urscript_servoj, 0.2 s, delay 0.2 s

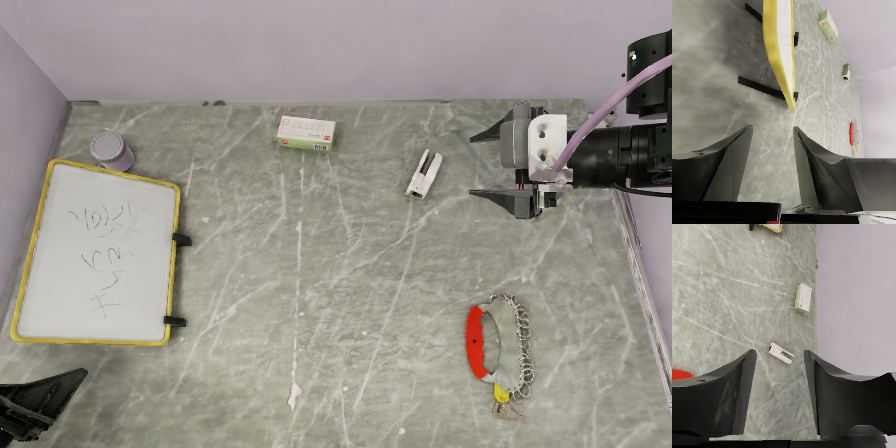R joints 1 106 115 -72 -58 -94, 413 -170 312, 23 85 -47, 86 6 51, 55. L joints 71 75 25 -38 70 36, 191 386 89, 91 -27 -32, 6 -67 74, 49. Camera 147 -9 746, 40 1 -92, 1 -100 -1
servoj([0.0239, 1.8564, 2.0088, -1.2577, -1.0038, -1.6421]) # right
rq_move(100) # right
servoj([1.2465, 1.3125, 0.4425, -0.6561, 1.2145, 0.6241]) # left
rq_move(118) # left

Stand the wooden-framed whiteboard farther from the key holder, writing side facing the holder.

rq_move(98) # right
servoj([1.2467, 1.3206, 0.4728, -0.7004, 1.2786, 0.5646]) # left
rq_move(116) # left
